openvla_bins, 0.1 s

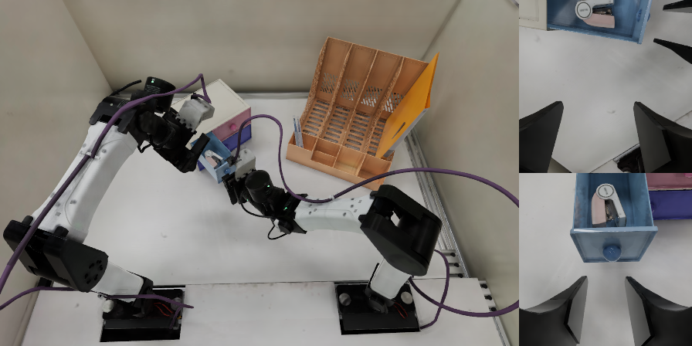R -76 22 840, -60 -45 66, 77 -53 35, 40. L -195 -42 742, 27 12 96, 75 60 -29, 77. Camera 856, 1 -52 -86

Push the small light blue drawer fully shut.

121 121 133 127 128 128 110 120 136 122 129 127 123 214
